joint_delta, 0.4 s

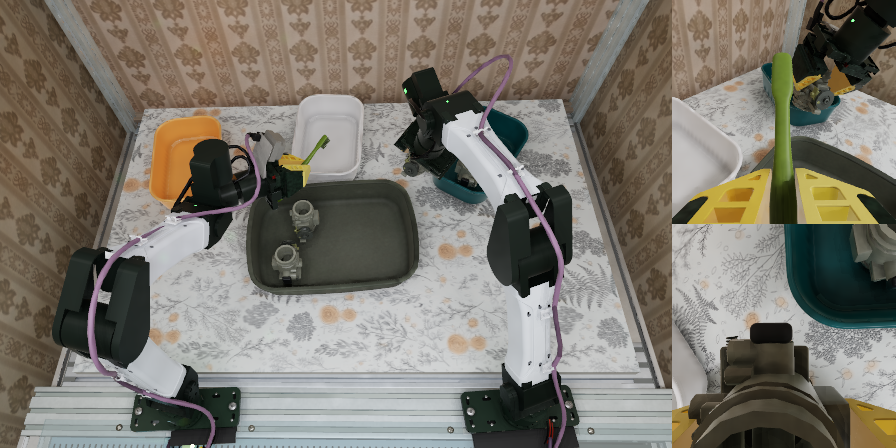R joints 16 121 113 -61 6 58, 470 -156 150, 37 1 -93, -59 -77 -25, 59. L joints -17 92 53 24 45 0, 399 82 218, 48 -85 -20, -83 -52 20, 12. Camera -154 -19 956, 50 4 -86, 1 -100 -5

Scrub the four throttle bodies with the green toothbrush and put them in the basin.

R568422455516485633459 L518494452509592869488
